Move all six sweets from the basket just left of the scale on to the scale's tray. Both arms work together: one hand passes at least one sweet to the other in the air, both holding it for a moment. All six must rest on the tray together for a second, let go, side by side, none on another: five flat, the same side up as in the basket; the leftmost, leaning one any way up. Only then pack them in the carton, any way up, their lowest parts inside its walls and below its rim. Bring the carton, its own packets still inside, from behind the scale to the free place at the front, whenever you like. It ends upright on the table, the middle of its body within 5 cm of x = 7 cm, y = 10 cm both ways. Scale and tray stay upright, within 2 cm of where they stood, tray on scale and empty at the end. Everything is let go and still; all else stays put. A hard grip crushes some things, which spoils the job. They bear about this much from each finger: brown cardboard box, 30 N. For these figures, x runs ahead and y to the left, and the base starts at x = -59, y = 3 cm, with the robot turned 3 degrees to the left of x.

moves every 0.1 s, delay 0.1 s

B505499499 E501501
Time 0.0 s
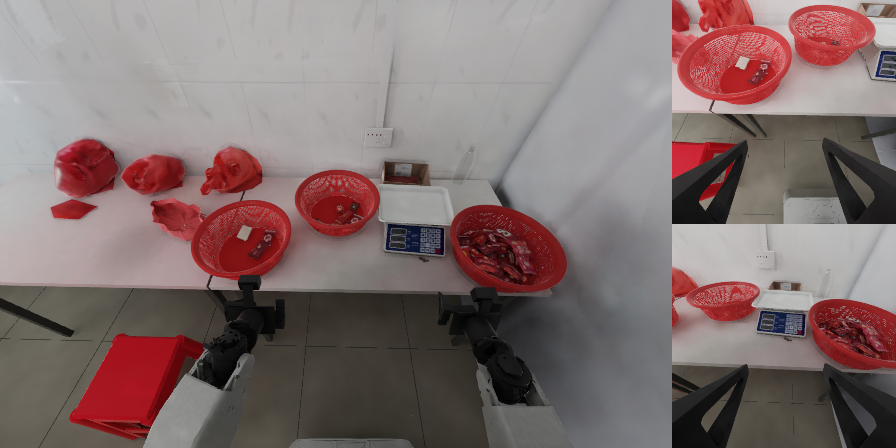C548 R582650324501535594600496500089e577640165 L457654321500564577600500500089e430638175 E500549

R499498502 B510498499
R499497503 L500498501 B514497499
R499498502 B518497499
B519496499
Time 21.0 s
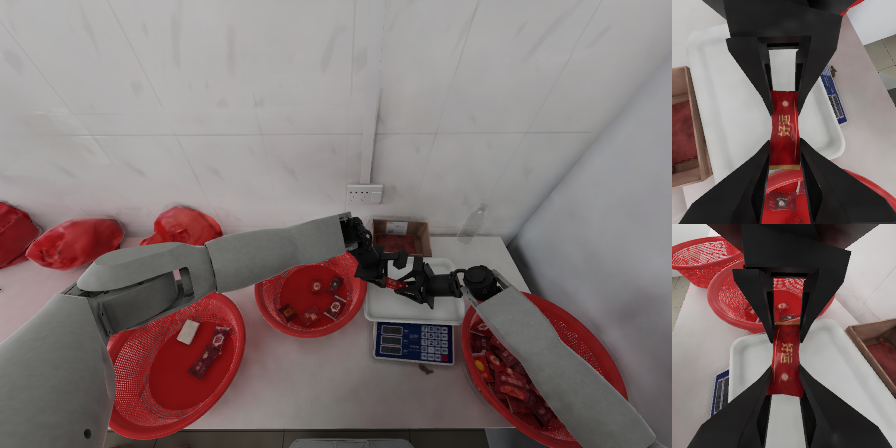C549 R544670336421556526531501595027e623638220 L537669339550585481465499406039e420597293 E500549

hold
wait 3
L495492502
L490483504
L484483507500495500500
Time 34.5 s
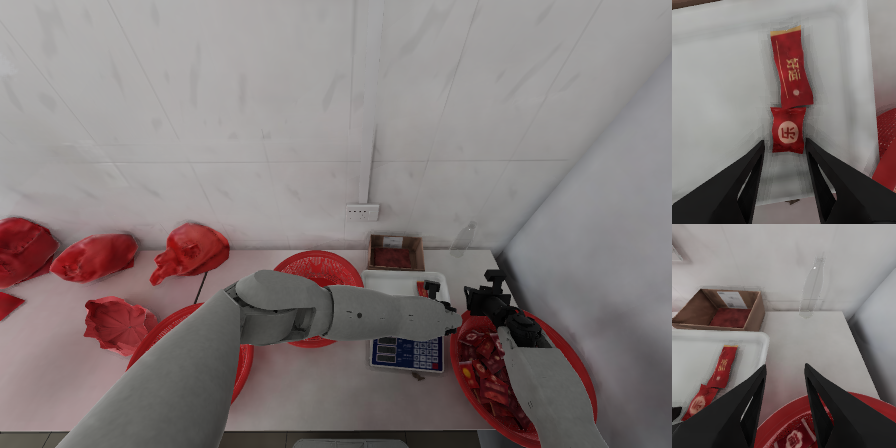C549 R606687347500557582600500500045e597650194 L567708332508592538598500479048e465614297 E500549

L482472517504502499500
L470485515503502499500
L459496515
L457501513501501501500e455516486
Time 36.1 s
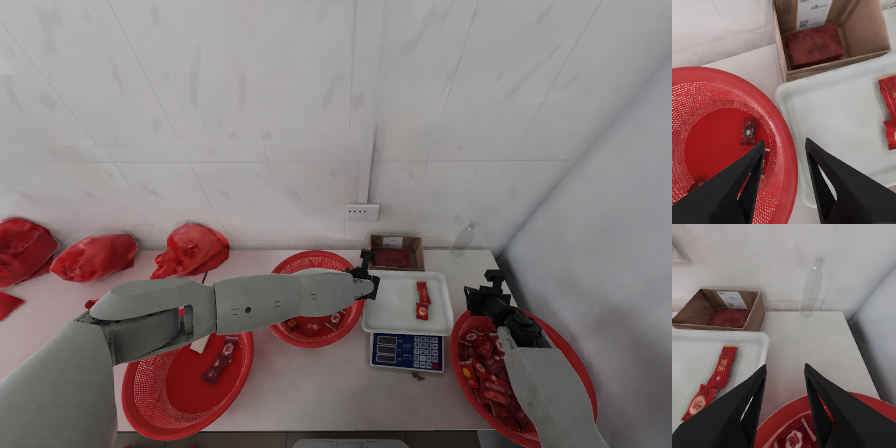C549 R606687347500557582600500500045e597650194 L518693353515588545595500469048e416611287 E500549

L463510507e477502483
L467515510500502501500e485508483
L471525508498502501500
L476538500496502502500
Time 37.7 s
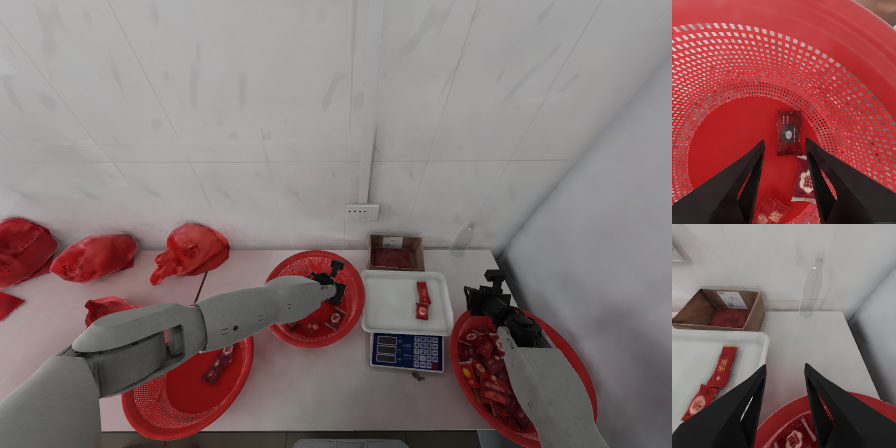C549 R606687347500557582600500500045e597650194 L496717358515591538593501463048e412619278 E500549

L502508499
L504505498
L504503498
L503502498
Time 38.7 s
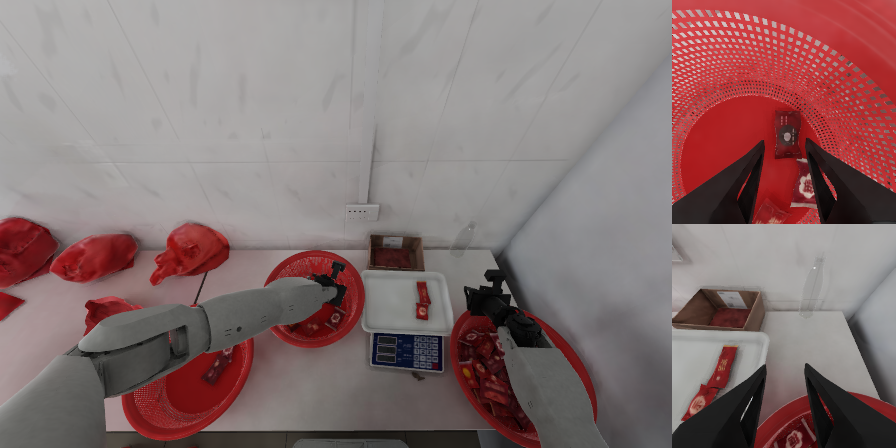C549 R606687347500557582600500500045e597650194 L497719358515591538593501462048e414620278 E500549

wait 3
L503507500
L504513500
L505512499
L504511498
L501509500
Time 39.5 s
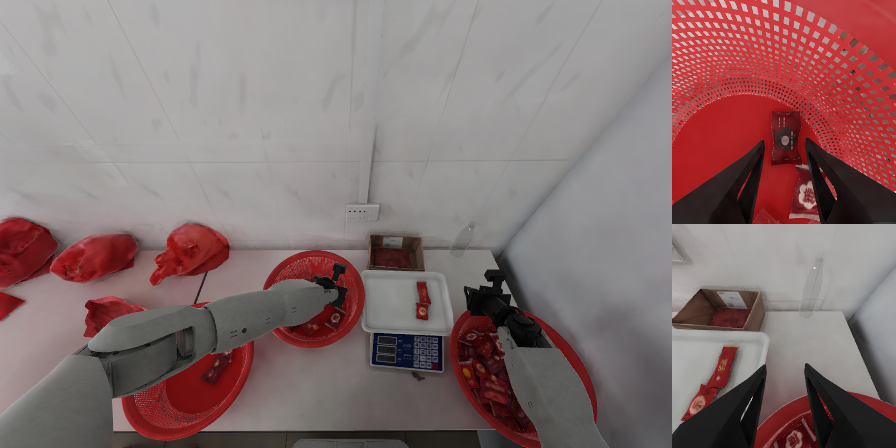C549 R606687347500557582600500500045e597650194 L498723358515591538593501462048e416621278 E500549

L499509501
L499507500
L500507500e504507495
L501508500e505508495
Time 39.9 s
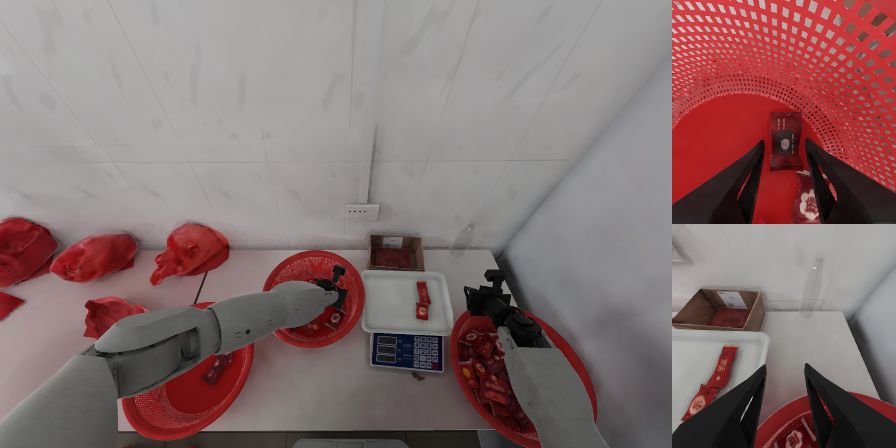C549 R606687347500557582600500500045e597650194 L498726358515591538593501462048e417622278 E500549

L501508498
L501506498
L501504499
L500502500499501500474
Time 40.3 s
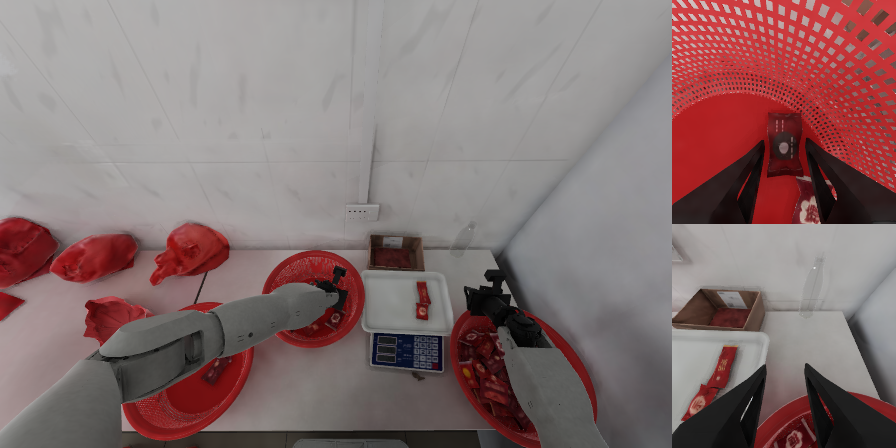C549 R606687347500557582600500500045e597650194 L498728358515591538593501463048e419624276 E500549

L500501500499501500474
L499500501500500500487
L499501500500500500495
hold
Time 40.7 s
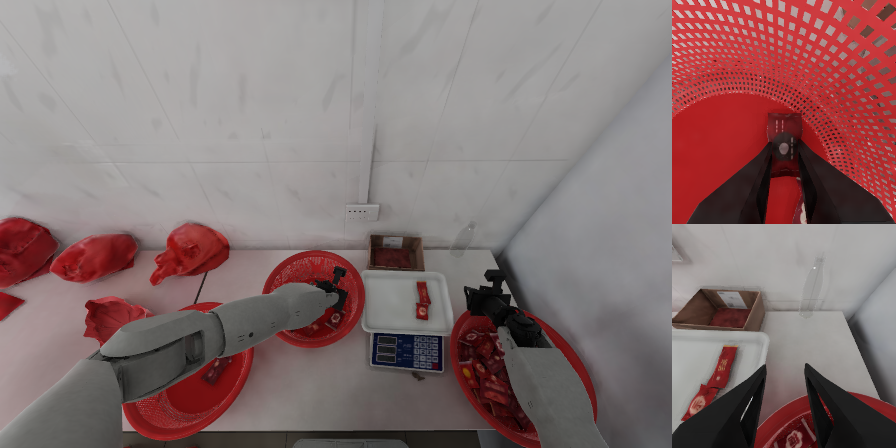C549 R606687347500557582600500500045e597650194 L498728358515591538593500462028e419624276 E500549

hold
L499501500500500500506
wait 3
L500491499
L499481498
L501470498
L500464502502498500500
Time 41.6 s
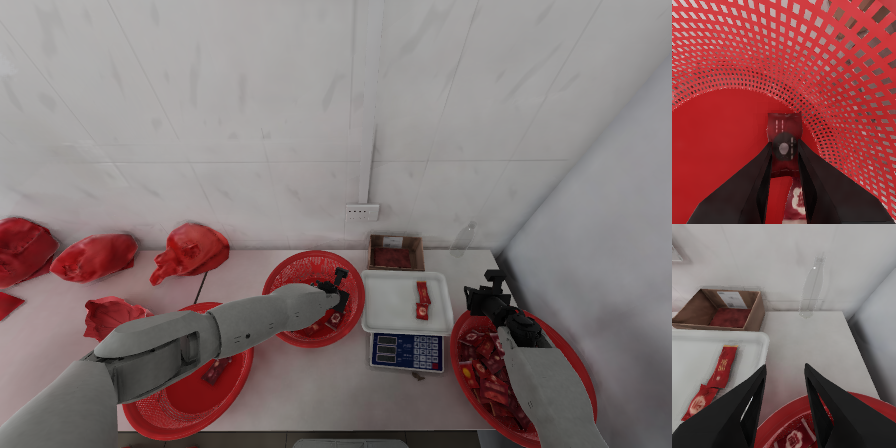C549 R606687347500557582600500500045e597650194 L500725355516592536592499461028e416623276 E500549

L504461503503497499500
L508462499502497499500e490500494
L510465496502498499500e493503493
L511466495502497499500
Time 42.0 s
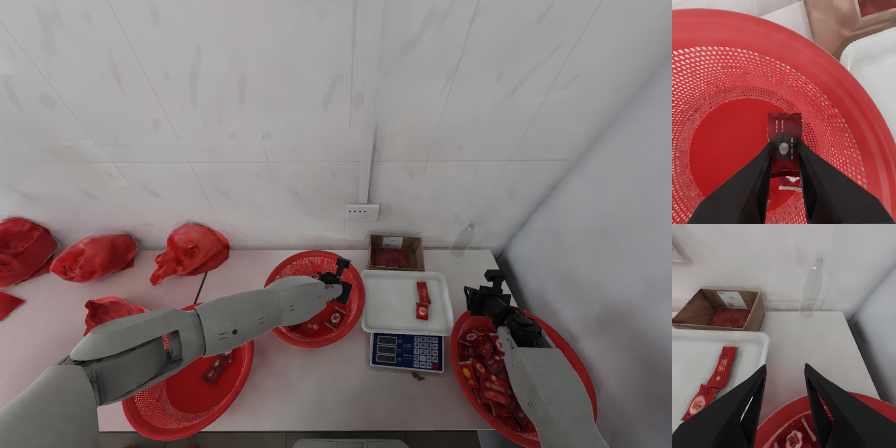C549 R606687347500557582600500500045e597650194 L502708357515590541594500465028e412620275 E500549

L515474488
L521476489501498499500
L528482490501497499500
L535488489
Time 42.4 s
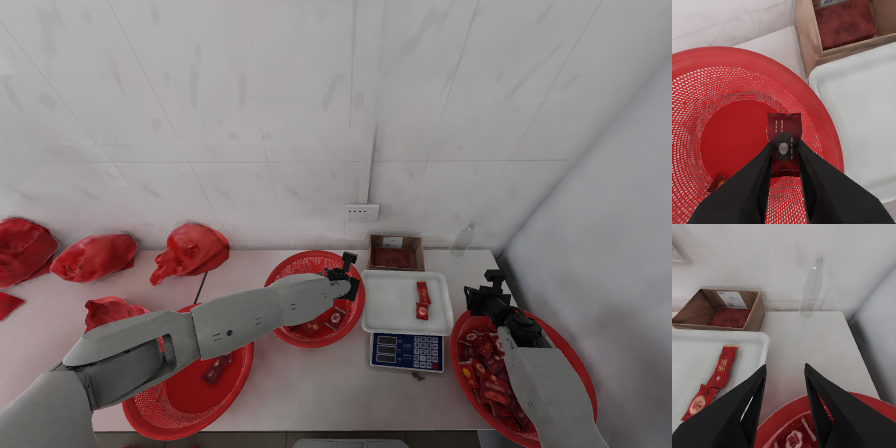C549 R606687347500557582600500500045e597650194 L506699354513590542595501467028e411621274 E500549

L541496486500498499500
L542499485
L540502485500498499500
L539502487500497499500e531518497
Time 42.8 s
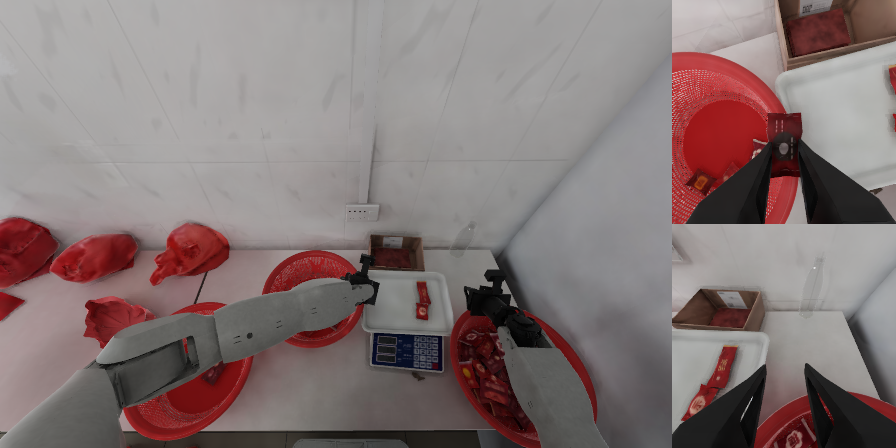C549 R606687347500557582600500500045e597650194 L521695349512589544596501471028e420625276 E500549

L537505487499497500500
L538508485498498500500
L538506490498498501500e530449565
L538500503501495501500e540450563
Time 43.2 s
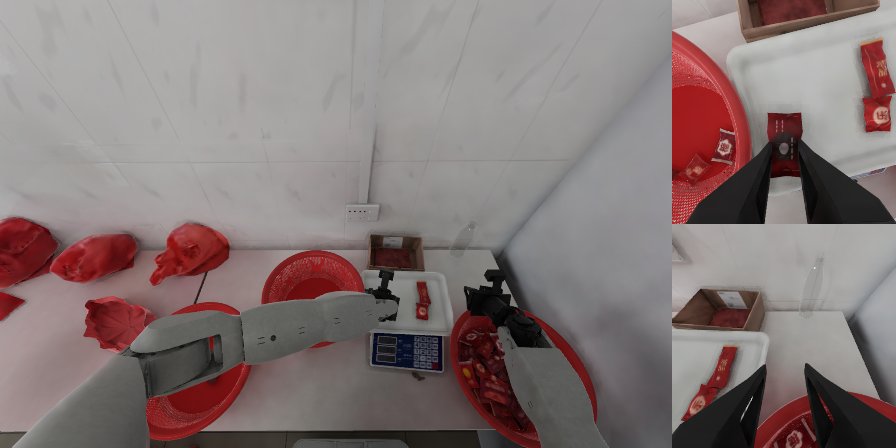C549 R606687347500557582600500500045e597650194 L534701339513591539596499472028e430625281 E500549

L541502502501495502500e548457555
L544504496500496502500e550467543
L540502496e545478530
L531501501e532495512
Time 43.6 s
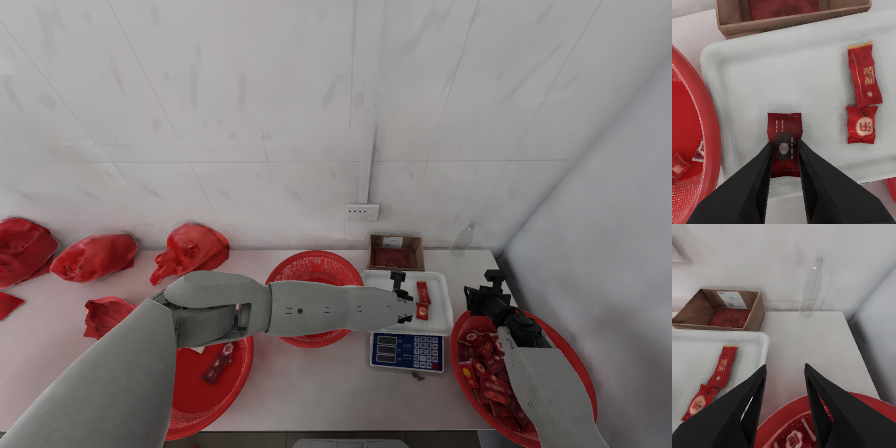C549 R606687347500557582600500500045e597650194 L544703338509592539597500477028e440614295 E500549

L519502503501499499500
L506510500
L501513497
L502510498
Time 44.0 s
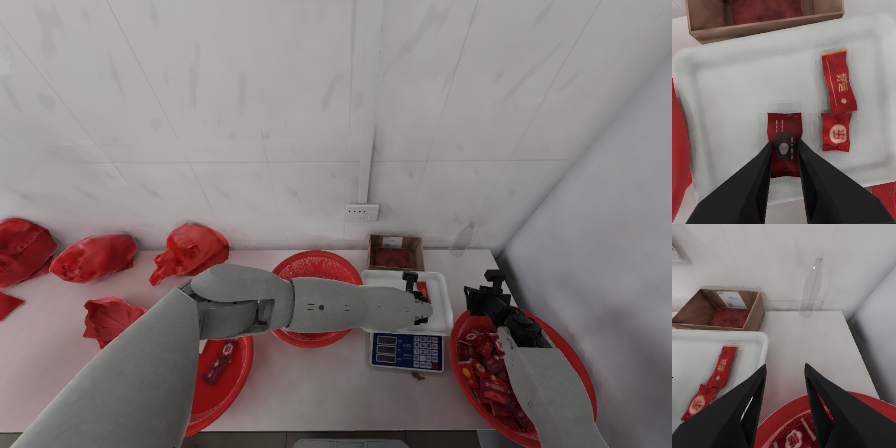C549 R606687347500557582600500500045e597650194 L551704338509591540598500478028e448613297 E500549

L503507499e502516488
L504506499e501520485
L500511496
L496513495
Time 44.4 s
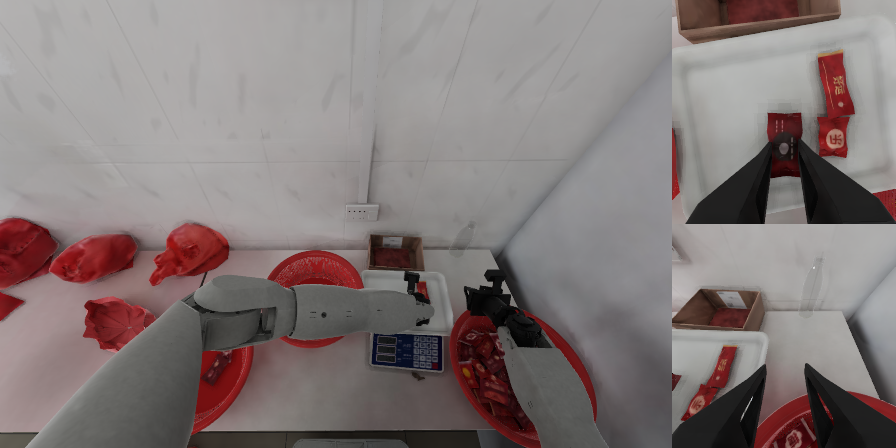C549 R606687347500557582600500500045e597650194 L554706338510591541598499478028e449618294 E500549

L498506499499500501525e501509493
L500501501500500501525e500508494
L501500502500499500516
L499502499
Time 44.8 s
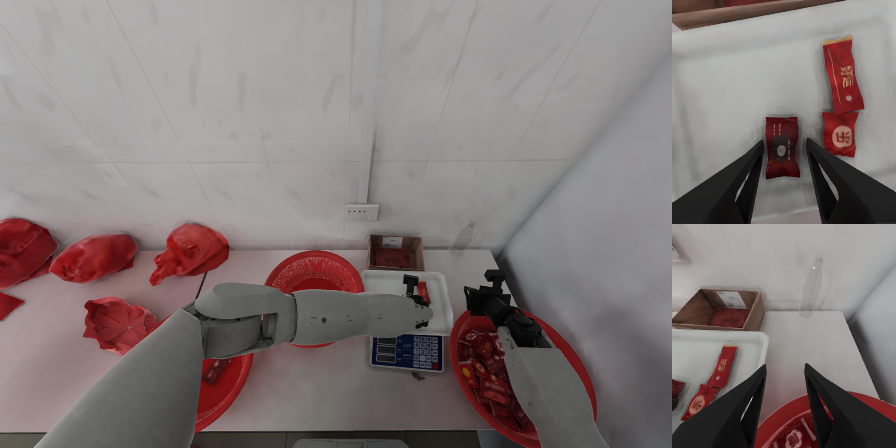C549 R606687347500557582600500500045e597650194 L553708338509591540598499478051e450620292 E500549

L498501501
hold
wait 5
L500491500
L500480500
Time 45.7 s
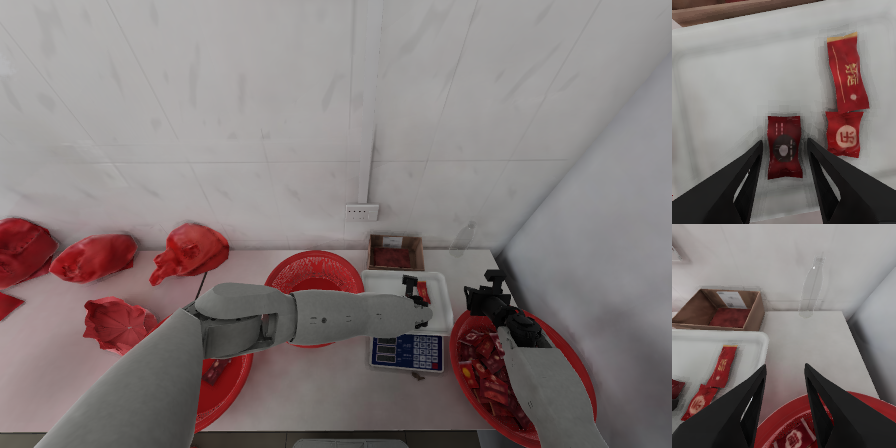C549 R606687347500557582600500500045e597650194 L552709337508592539598500479052e449619293 E500549

L490472505502504499500
L482467513505508498500
L467480507504510499500e454501489
L455494504502509501500e448511479
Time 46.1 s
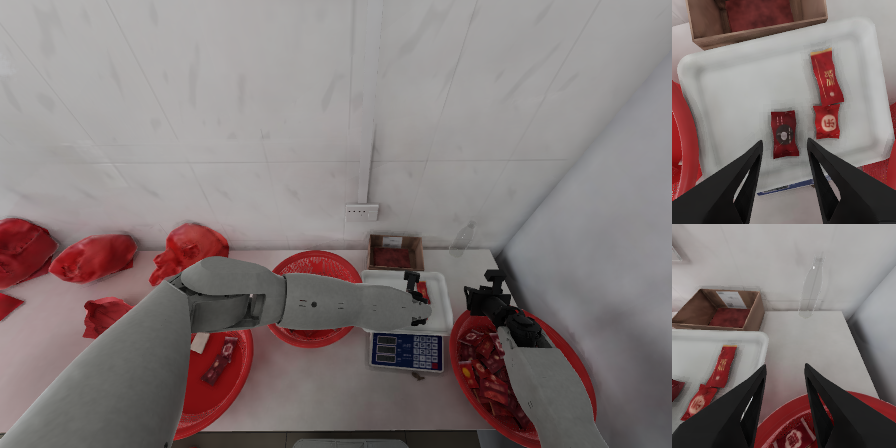C549 R607687347500557582600500500045e597650194 L550697337514590541596498471052e442610298 E500549

L452504494500509501500
L454505490500511500500
L459497497502511500500e454503477
L461491505502510500500e456507472
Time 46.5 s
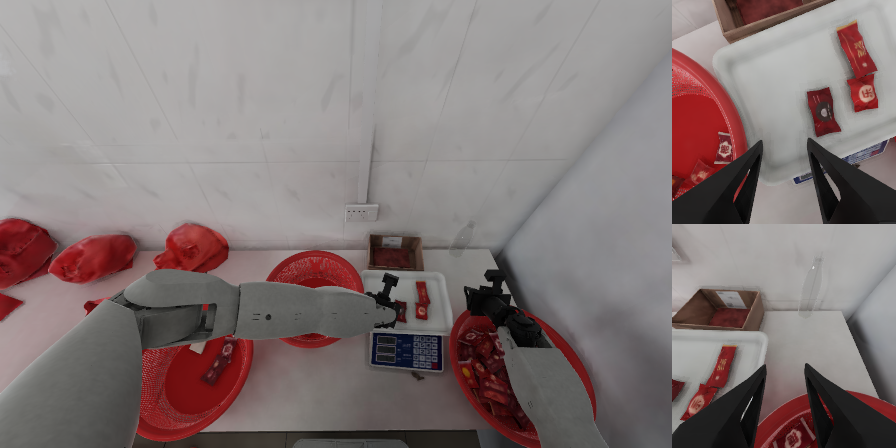C549 R606687347500557582600500500045e597650194 L533698335519590539590500456052e424610292 E500549

L459496502501510499500e457504472
L455510489498511501500
L453510492498510502500
L458503498500510501500e465498475
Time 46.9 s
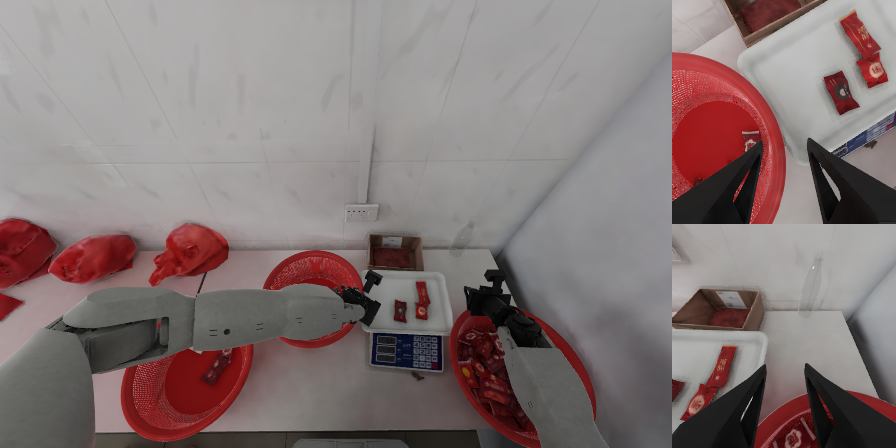C549 R606687347500557582600500500045e597650194 L519697335526589536582499442052e408610283 E500549

L461499505501510500500e468501473
L460506501500510501500
L456524488495511506500
L460523493494511508500e487496491
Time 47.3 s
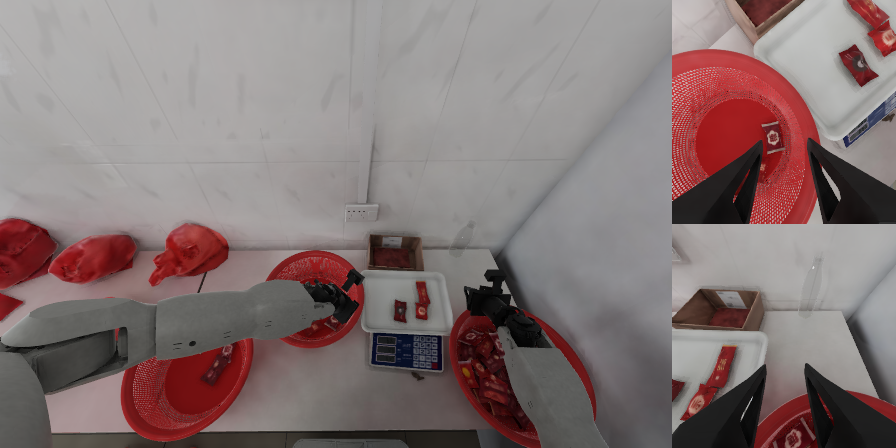C549 R606687347500557582600500500045e597650194 L505697335531590531571500430052e397607277 E500549

L467518505495510509500e494499495
L471518506496509508500
L471526496494511508500
L472523498495511508500
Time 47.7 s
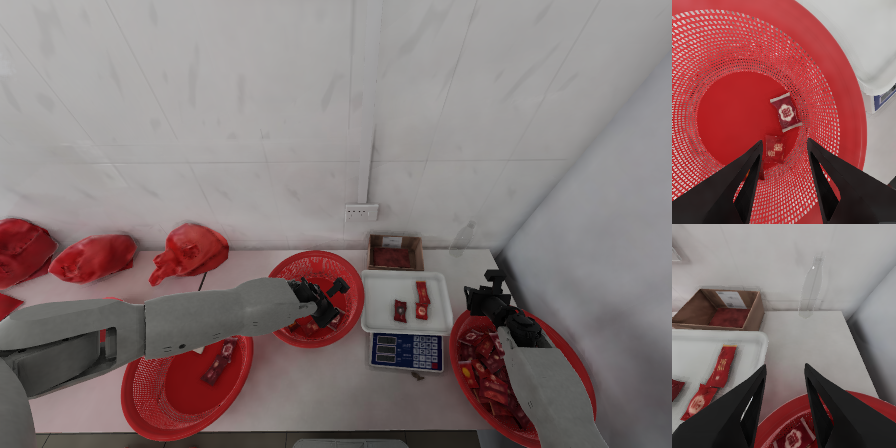C549 R606687347500557582600500500045e597650194 L491706334524595519560501420052e394605275 E500549

L482512504497506505500e501505498
L489508507498505504500e503510496
L490512502498505504500
L486521490495505505500
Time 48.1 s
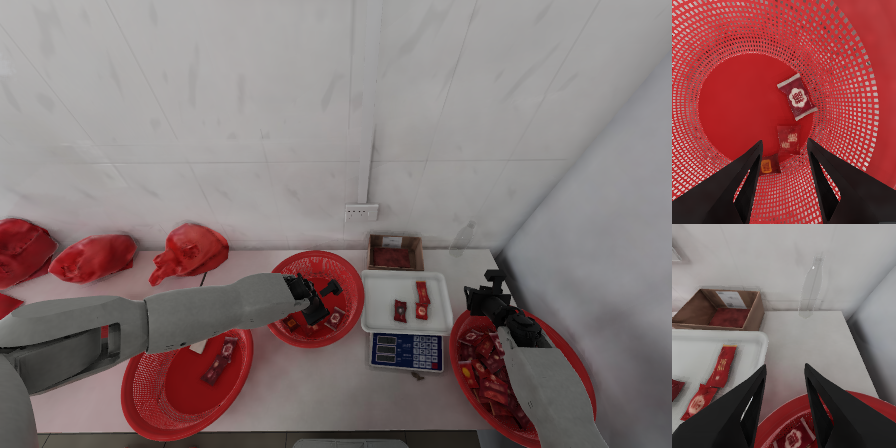C549 R606687347500557582600500500045e597650194 L484710336519597513551502414052e394604276 E500549

L489515494496504504500
L495509502498503504500e506510498
L500505506500501503500e507513496
L502509500499500503500
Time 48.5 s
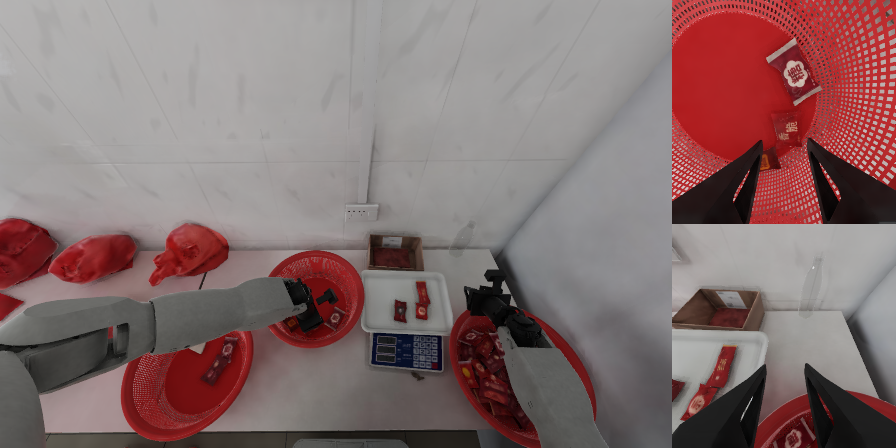C549 R606687347500557582600500500045e597650194 L479716332513599507546500411052e396605276 E500549

L499515489496500503500
L500513492497500503500
L499509498498500503500
L500506499
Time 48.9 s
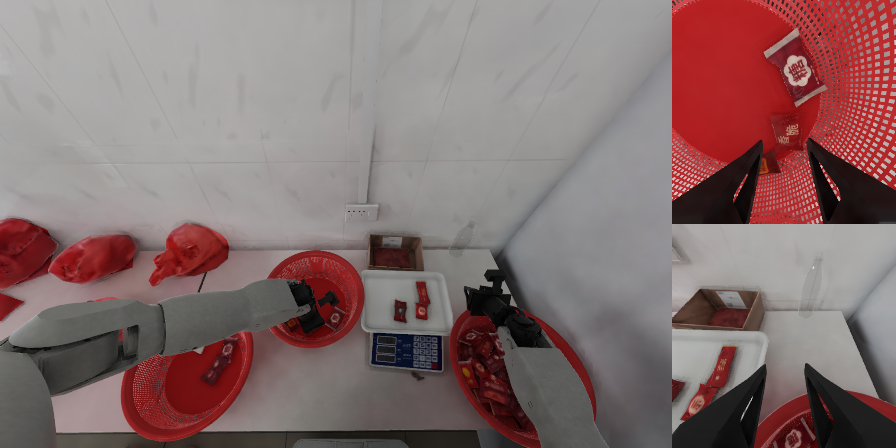C549 R606687347500557582600500500045e597650194 L479720332509600505547500412052e398608276 E500549

L501503500e503507497
L501502499e501507495
L500503499
L499504496
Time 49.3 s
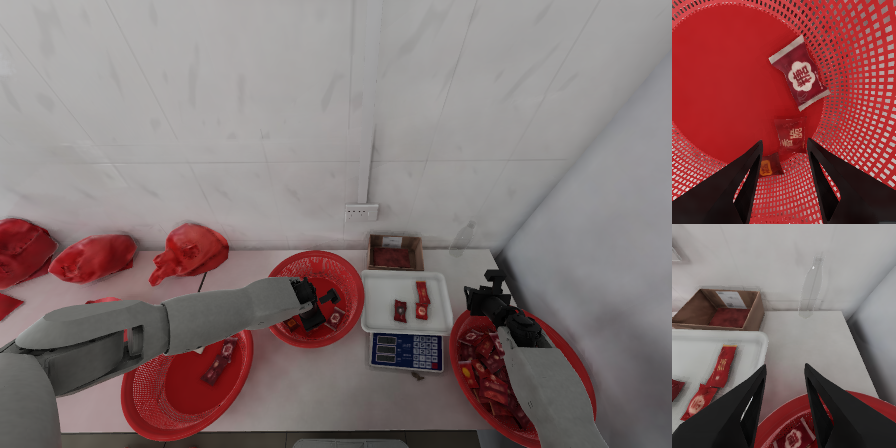C549 R606687347500557582600500500045e597650194 L480719334508600505546501411052e400610276 E500549

L498503497
hold
hold
hold
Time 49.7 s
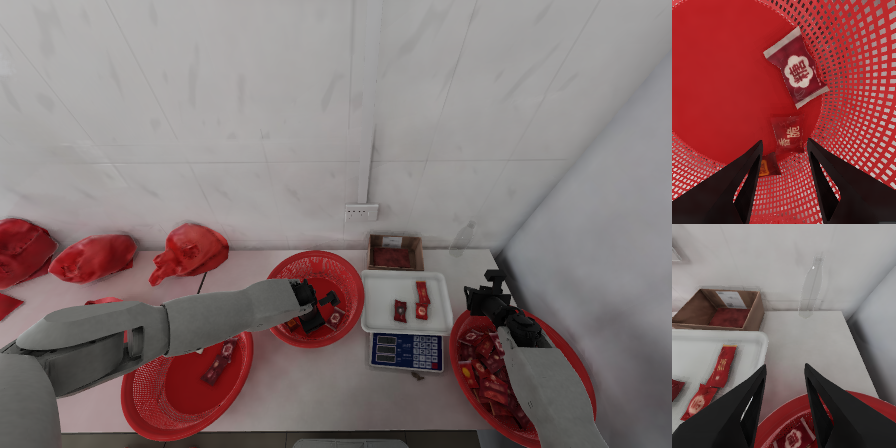C549 R606687347500557582600500500045e597650194 L479720332507600504546501411052e400610276 E500549

hold
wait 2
L498507498500497501500
L496513496500494501500
L496513494500495501500
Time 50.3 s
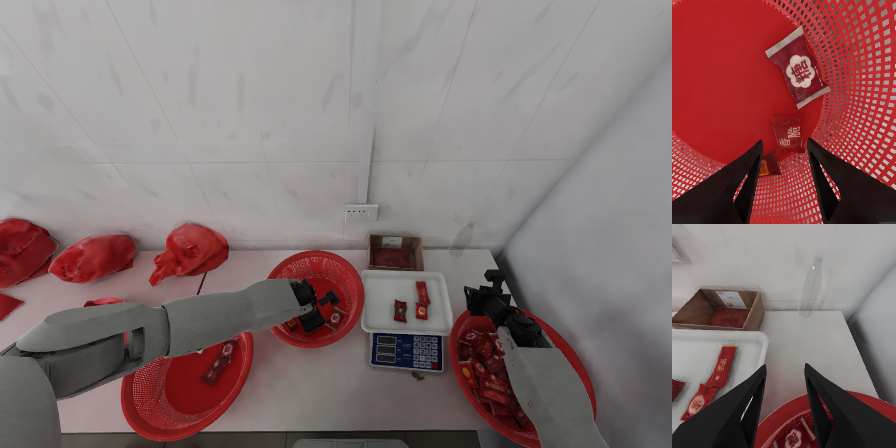C549 R606687347500557582600500500045e597650194 L479721333507600505549501413052e400611275 E500549

L499513493
L501511496
L502510500
L503507501
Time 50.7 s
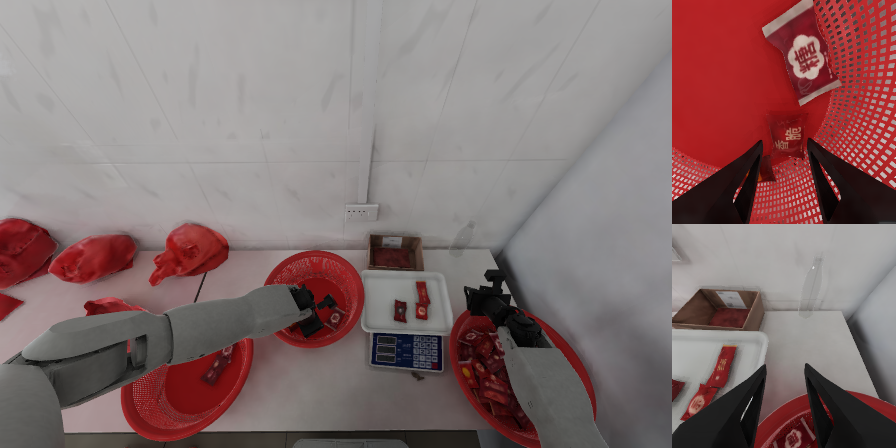C549 R606687347500557582600500500045e597650194 L477726331506600504552501415052e401614273 E500549

L502507501
L502508499
L501508499
L501506499
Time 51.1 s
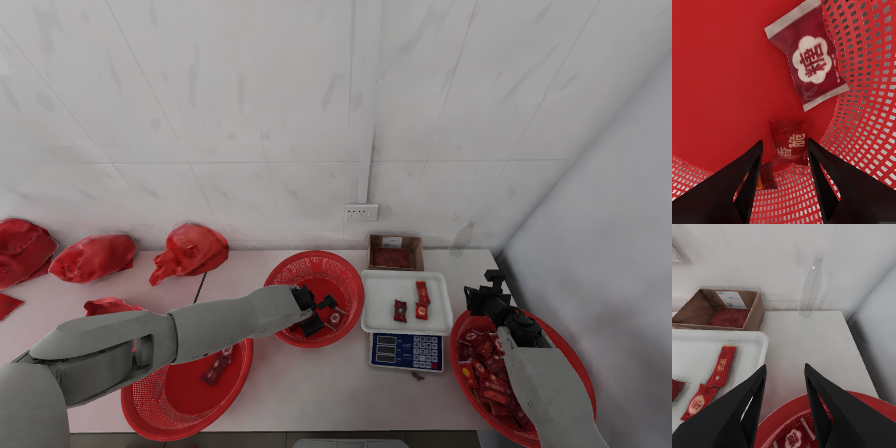C549 R606687347500557582600500500045e597650194 L477728332505600505552501415052e402614273 E500549

L501504500
L502503500500500499474
L502502499500500499474
L501502499500500500486
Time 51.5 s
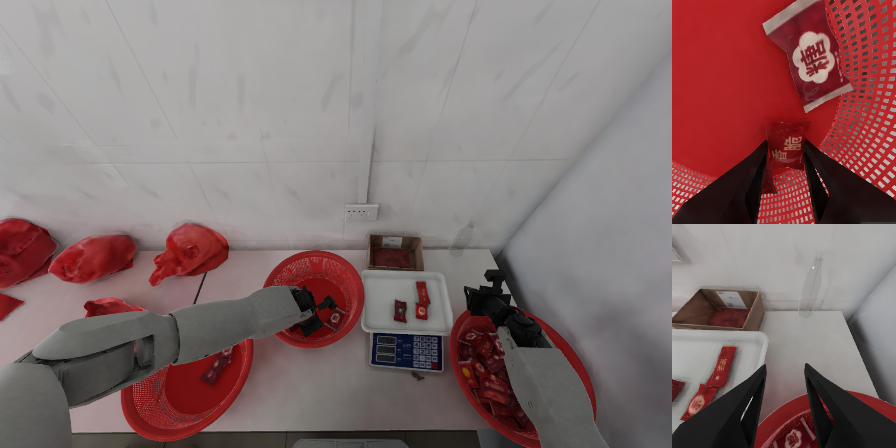C549 R606687347500557582600500500045e597650194 L477729331506600505552501415037e402615273 E500549

L501502499500500500494
L501502499500501500495
L501502499500501500495
L501501500500500500505
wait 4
L501492501
L501482502
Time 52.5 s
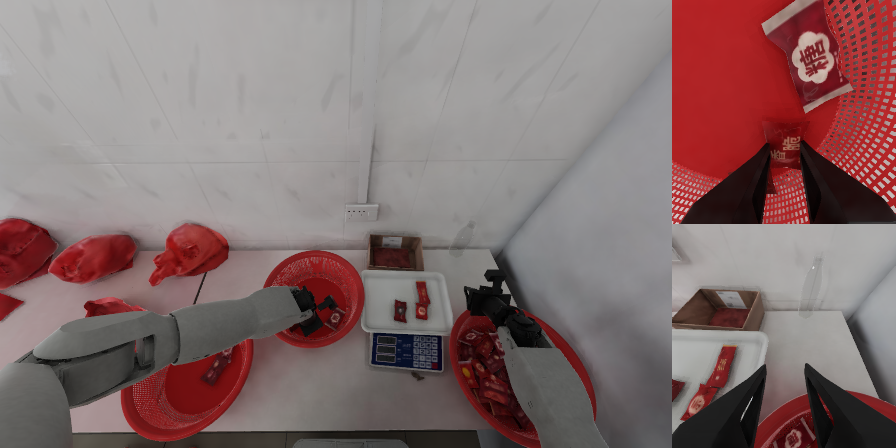C549 R606687347500557582600500500045e597650194 L478729331506600505552501414032e402615273 E500549

L506472506502497497500
L509467512505494495500
L510468514507492494500
L513473506507492492500
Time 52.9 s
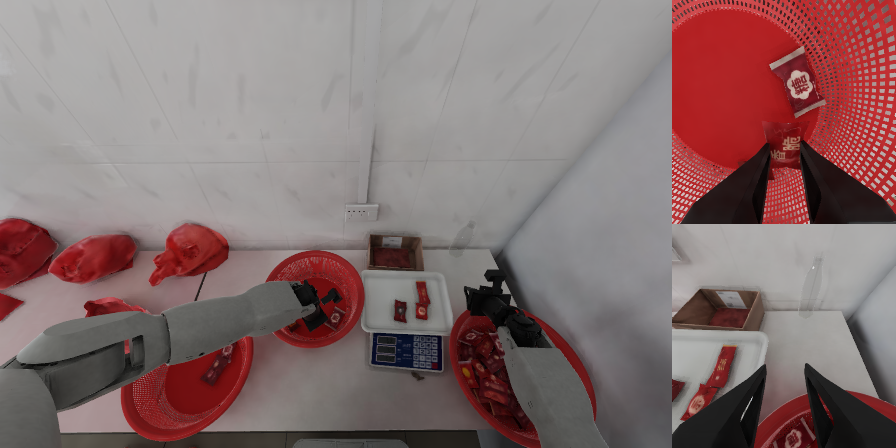C549 R606687347500557582600500500045e597650194 L483718335511599510556502417032e399614272 E500549

L517477500506492491500e489497493
L517478499505492492500e491494497
L517473507506492492500
L518465518509491491500
